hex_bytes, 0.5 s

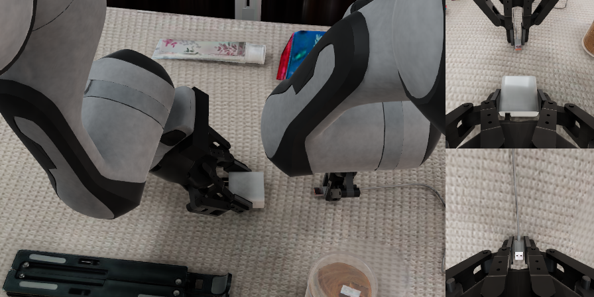R 155 848 542, -3 100 0, 7 0 -100, 13. L 24 848 538, 72 69 0, 0 0 -100, 45. Camera 868, 0 81 58, 100 0 0

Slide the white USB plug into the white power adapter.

76B8007837FC82C84DFFB800800800800800800EEF
